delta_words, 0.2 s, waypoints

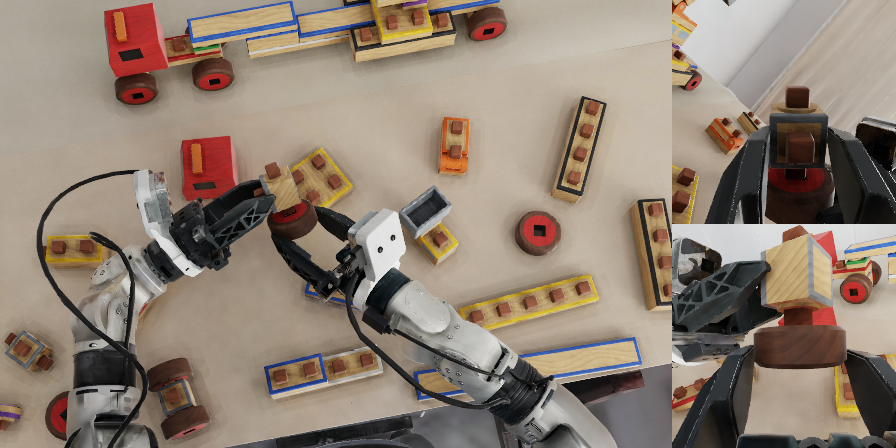R -40 818 268, -77 12 63, 63 32 71, 51. L -75 785 293, 83 -26 50, 23 -65 -72, 31. Camera 929, 0 95 32, 100 0 0

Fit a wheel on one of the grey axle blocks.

R left 1 up 2 away 1 tipnear 1 ccw 1 close 41 L right 0 tipaway 0 close 31
